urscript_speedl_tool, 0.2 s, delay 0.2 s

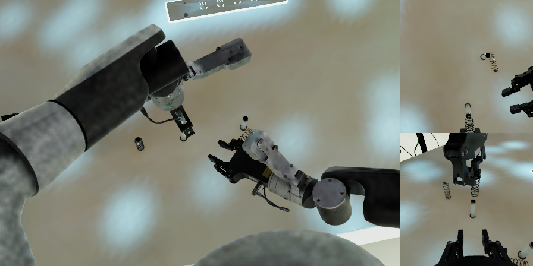R 43 999 305, -76 42 50, 55 0 83, 30. L -38 950 362, 12 99 6, 49 0 -87, 16. Camera 1079, 0 94 33, 100 0 0

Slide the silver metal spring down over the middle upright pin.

speedl(in_tool([0.000, 0.000, 0.000, 0.00, 0.00, 0.00]), a=5) # right
rq_move(142) # right
speedl(in_tool([-0.011, 0.000, 0.026, 0.00, 0.00, 0.00]), a=5) # left
rq_move(255) # left
